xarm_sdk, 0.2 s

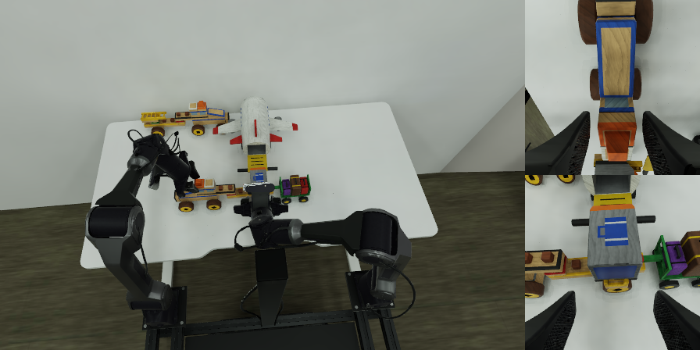R 259 5 151, 71 0 -71, -3 -100 -4, 67. L 339 209 138, -1 -34 -94, 100 -1 -1, 45. Camera -145 19 1007, 50 -3 -87, -7 -100 -1
right.set_servo_cartesian([258.7, 4.7, 151.4, -177.0, -44.9, -4.0])
right.set_gripper_position(571)
left.set_servo_cartesian([338.7, 208.8, 137.5, -179.4, 20.0, 89.8])
left.set_gripper_position(382)

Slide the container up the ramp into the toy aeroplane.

right.set_servo_cartesian([263.5, 5.3, 134.4, -178.8, -45.2, -2.4])
right.set_gripper_position(578)
left.set_servo_cartesian([338.8, 208.9, 137.5, -179.4, 20.0, 89.8])
left.set_gripper_position(387)
